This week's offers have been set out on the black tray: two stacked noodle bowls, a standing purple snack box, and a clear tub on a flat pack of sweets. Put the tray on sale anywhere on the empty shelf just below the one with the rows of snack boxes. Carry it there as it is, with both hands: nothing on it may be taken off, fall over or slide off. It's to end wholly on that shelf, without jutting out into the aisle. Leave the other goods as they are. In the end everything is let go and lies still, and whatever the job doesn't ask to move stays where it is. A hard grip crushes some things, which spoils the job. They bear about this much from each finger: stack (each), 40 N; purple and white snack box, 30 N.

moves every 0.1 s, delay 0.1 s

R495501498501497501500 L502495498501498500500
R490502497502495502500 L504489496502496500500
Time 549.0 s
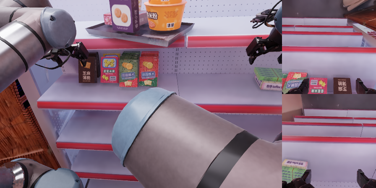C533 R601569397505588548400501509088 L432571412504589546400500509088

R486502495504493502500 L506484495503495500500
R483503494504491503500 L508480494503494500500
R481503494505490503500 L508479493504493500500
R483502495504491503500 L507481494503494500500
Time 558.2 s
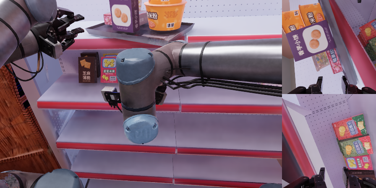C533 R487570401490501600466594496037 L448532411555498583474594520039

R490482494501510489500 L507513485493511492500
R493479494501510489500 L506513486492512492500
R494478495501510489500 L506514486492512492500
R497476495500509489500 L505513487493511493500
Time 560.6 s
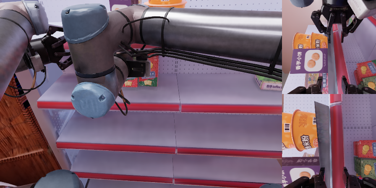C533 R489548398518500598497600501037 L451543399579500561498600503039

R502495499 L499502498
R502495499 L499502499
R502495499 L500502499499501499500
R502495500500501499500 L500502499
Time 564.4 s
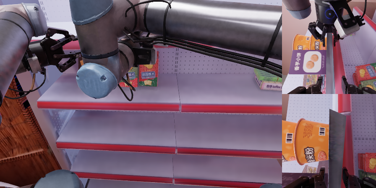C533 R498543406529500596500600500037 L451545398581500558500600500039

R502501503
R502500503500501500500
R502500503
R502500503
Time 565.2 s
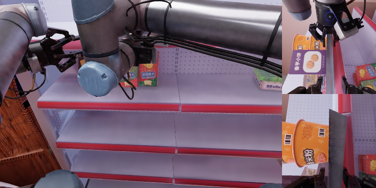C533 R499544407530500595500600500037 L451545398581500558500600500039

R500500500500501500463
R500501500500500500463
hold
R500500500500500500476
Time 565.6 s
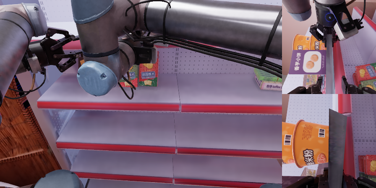C533 R499544407531500595500600500023 L451545398581500558500600500039

R500500500500500500477
R500500500500500500477
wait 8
R503500499500499500490
R505500499
R511500498500496500490
R517500498500495500490
R517500498500495500490
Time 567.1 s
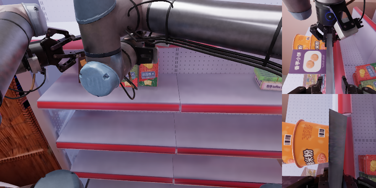C533 R500544407529500596500600500023 L451545398581500558500600500039

R519500497500495500490 L501498500
R520500496500494499490 L502497500
R522500495500494499490 L502495501
R518500496500495499490 L502495501
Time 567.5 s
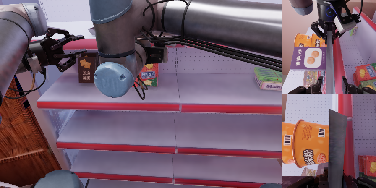C533 R504544407525500597500600500023 L451545398581500558500600500039

R519500495500495500490 L503496501500501500500
R519500495500495500490 L505498502
R521500494500494500490 L506499502500502500500
R518500495500495500490 L505500502
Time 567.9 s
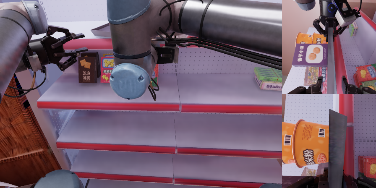C533 R509544406520500598500600500023 L452544398582500558500600500039

R519500494500495500490 L506500502
R519500493500495500490 L508500503500502500500
R521500492500494500490 L509500503500503500500
R517500493500495500490 L508500503
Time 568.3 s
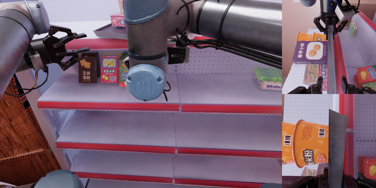C533 R513544404515500599500600500023 L453544399583500556500600500039

R518500493500495500490 L509499504
R519500492500495500490 L510499504500503500500
R520500491500494500490 L511499504
R517500492500495500490 L510500504
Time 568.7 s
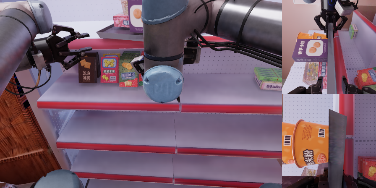C533 R518544403511500599500600500023 L456544399584500555500600500039

R517500491500495500490 L510500504500503500500
R517499491500495500490 L510500504
R517500491500495500490 L509500504500503500500
R516500491500495500490 L509500504
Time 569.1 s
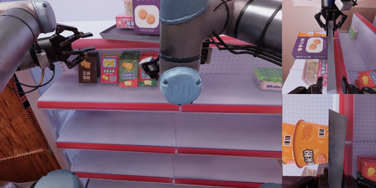C533 R522544401506500600500600500023 L458544400585500553500600500039

R514500493500496500490 L507500503
R512500493500496500490 L507500503500502500500
R512499493500497500490 L506499502
R511499493 L506499502
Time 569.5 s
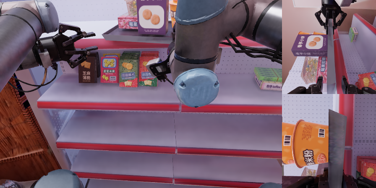C533 R525544399502500600500600500023 L460544401586500551500600500039

R510499494500497500490 L506499502500502500500
R510499494 L505500502
R509499495 L505500502
R508500495500498500490 L504500502
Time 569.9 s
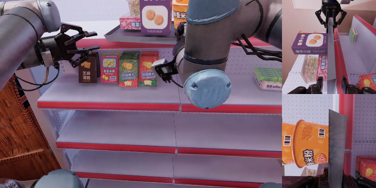C533 R528544397500500600500600500023 L461544401587500550500600500039

R507500495 L504500502
R507500496500498500490 L503500502
R506499496 L503500502501501500500
R506499496 L502500501
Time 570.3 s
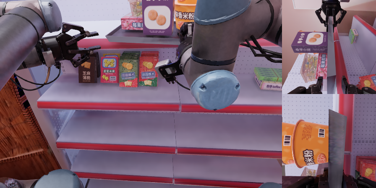C533 R529544396498500600500600500023 L462544402587500549500600500039

R505499497500498500490 L502500501
R504499497 L502500501
R504499497 L502500501
R504499497 L502500501
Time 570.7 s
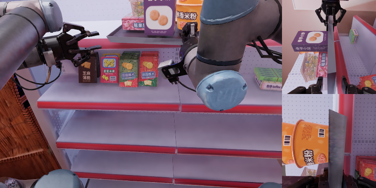C533 R530544396497500600500600500023 L463543402587500549500600500039

R504500497
R504500497500499500490 L501500501
R504500497 L501500501
R504499498 L501500501499501500500
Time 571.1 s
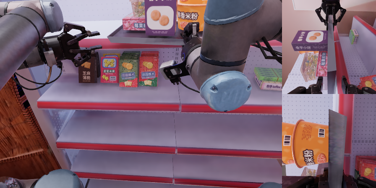C533 R531544395496500600500600500023 L463543402588500548500600500039

R504499498 L502500500
R504499498500499499490
R504499498 L502500500
R503499498
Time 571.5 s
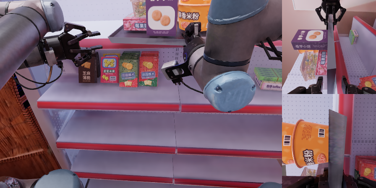C533 R532544394495501600500600499023 L464544402588500548500600500039

R502499498
hold
hold
hold
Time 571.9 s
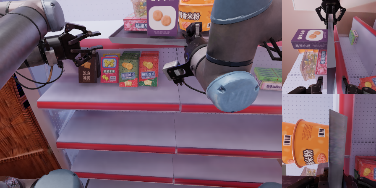C533 R532544394495501600500600499023 L464544402588500548500600499039

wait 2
L505499502
L510499505
L515499508
L518499510
L518500510
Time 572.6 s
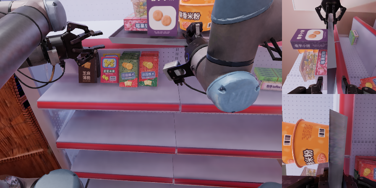C533 R533543394495501600501600499023 L466544403588500547500600500039

L518500510
L516500509
L513500507
L512500507
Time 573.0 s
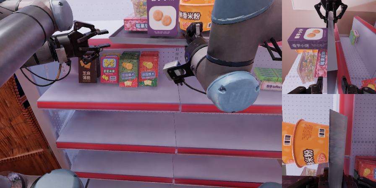C533 R533543394495501600501600499023 L471543406588500547500600500039

L511500506
L510500506
L510500506
L509500506
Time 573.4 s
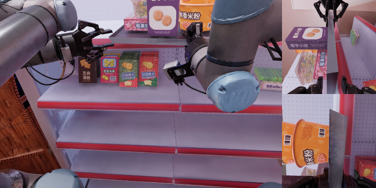C533 R533543394495501600501600499023 L473543407588501547500600500039

L509500505
L508500505
L507500505
L506500504
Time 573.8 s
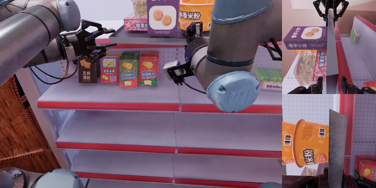C533 R533543394495500600501600500023 L475544408588501547500600500039

L506500504
L505500504
L505500503
L504500503
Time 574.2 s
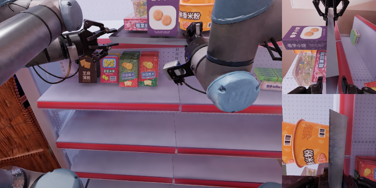C533 R533543394495500600501600500023 L477544409588501547500600500039

L504499503
L504499503
L504499503
L504500503
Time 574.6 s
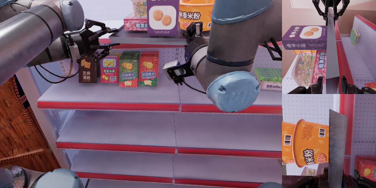C533 R533543394495500600501600500023 L478543410588500547500600500039

L503500502
L503500502
L503500502
L503500503
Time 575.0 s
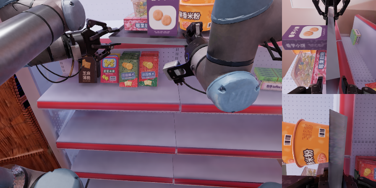C533 R533543394495500600501600500023 L479543410588501547500600500039

L503500503
L502500502
L502500502
hold
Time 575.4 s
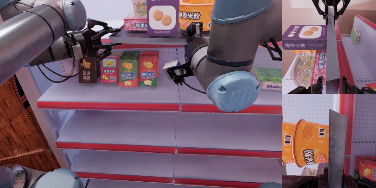C533 R533543394495500600501600500023 L479543411588501547500600500039

L501500501501500500461
L500500501501500500461
L500500500500500500461
hold
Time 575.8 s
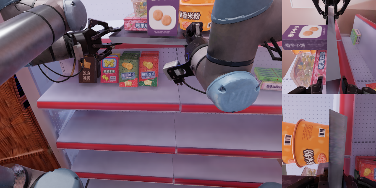C533 R533543394495500600501600500023 L480543411588500547500600500032

L500501500500500500475
L500501500500500500477
L500501500500500500477
L500501500500500500477
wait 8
R500498500501500500490 L499498499
R500496500502500500490 L499496499501500499490
R500491499503500500490 L499491498502500499490
R500487498504500499490 L499487497504500498490
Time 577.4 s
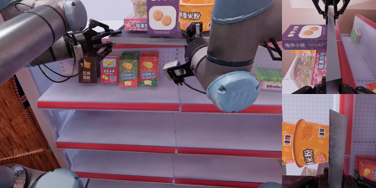C533 R533543394495500600501600500023 L480543411588500547500600500023

R500483496505500499490 L499483496505500498490
R500481495505500499490 L499480495505500498490
R500483495504500499490 L500482495504500499490
R500485496 L500484496
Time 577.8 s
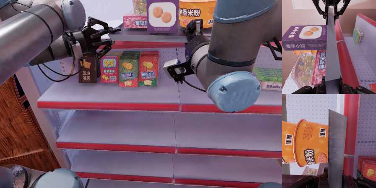C533 R532540393495497600501600503023 L479541410588498547501600503023

R500489497 L500488497
R500493498 L500492498
R500495499 L500495499
R500497499 L500496499
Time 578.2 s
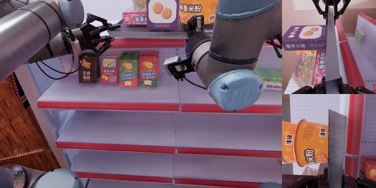C533 R532538392495496600502600504023 L479538409588497547501600504023

R500497500 L500497499
R500498500 L500497499
L500498500
hold
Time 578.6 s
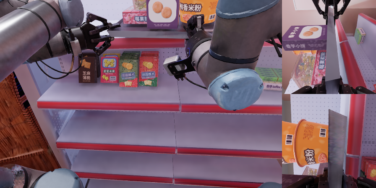C533 R532537392495495600502600505023 L479537409588496547501600505023

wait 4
R500500495 L500500494
R501499490 L500499488499502500490
R502499485 L501499482
R502500482 L501500478499504500490
R503500480499500500490 L502500475499504500490
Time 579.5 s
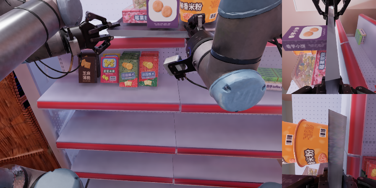C533 R532536390494495600502600505023 L479536407588496547502600505023

R503500479 L502500474499504501490
R504500479498501500490 L502500474499504501490
R504500479 L502500474499505501490
R503501484 L501500479499504501490
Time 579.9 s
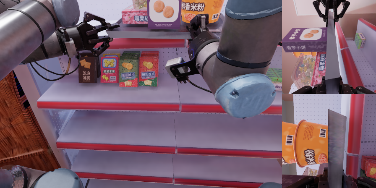C533 R533536386494495600502600505023 L480536401590497544501600505023

R503500484 L501500479499504500490
R503500483 L501500478499504500490
R503499482 L501499477499504500490
R503499480499500501490 L501499475498504500490
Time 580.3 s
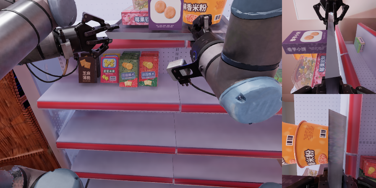C533 R534536382495496600501600504024 L480536396591497541501600505023

R504499480 L502499475498504501490
R504499480 L502499474498504501490
R504498480 L502499474499504501490
R504498479498501500490 L501499474499504501490
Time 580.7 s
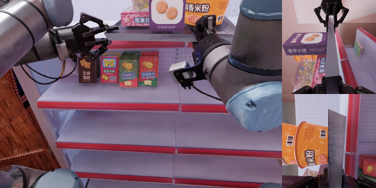C533 R534535377495496600501600504024 L480535391592498538501600503023

R503498483 L501499479499503500490
R503499484 L501500479499503500490
R503500484 L501500479
R504500483 L502500477499503500490
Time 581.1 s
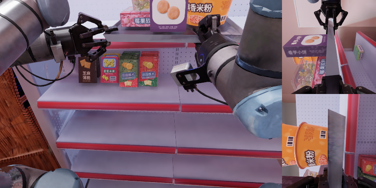C533 R535534372495497600500600503024 L481535385593498536501600503023

R504500482500500500490 L502500476499503500490
R504500481 L502500475500504500490
R504499480 L502499475500504500490
R504500480 L502500474500504501490
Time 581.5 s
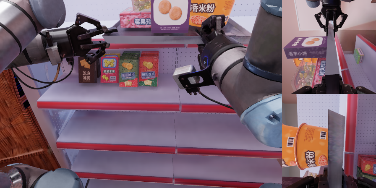C533 R535534368495497600500600503024 L481534380594498533501600503023

R504500480499499499490 L502500474499504501490
R503500485 L501500479499503501490
R504504486 L502505481499504500490
R504509487 L502509483500504500490
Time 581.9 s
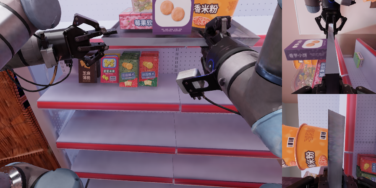C533 R536534364494497600500600503024 L482534374595499530501600503023

R505513486 L503513483500505500490
R506516486 L504516482500506500490
R506517485 L504517482500506500490
R507518485 L504518481500506500490
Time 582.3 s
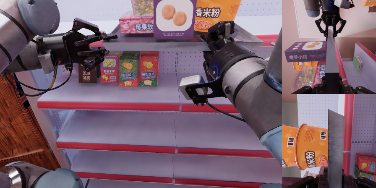C533 R537536360493498600500600502024 L482537370597498526501600503023

R507519485 L504518481499506500490
R506517487 L504517483499506501490
R506519490 L503519486499505501490
R505521493 L503521490500504501490
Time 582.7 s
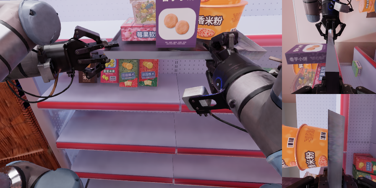C533 R538540357493498600500600502024 L483540366598499522501600503023

R504523495 L502523492500504500490
R504525496 L502524494500503500490
R504526497 L502525495500503500490
R503526497 L501525496
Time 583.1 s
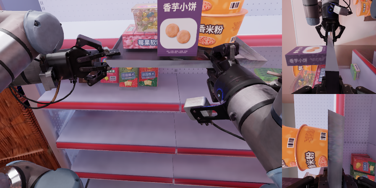C533 R538545356494498600500600502024 L484545364598499519501600503023

R503526498 L501526496499503500490
R503526498 L501526496499503500490
R503521498 L501521496
R503521498500501500490 L501521496
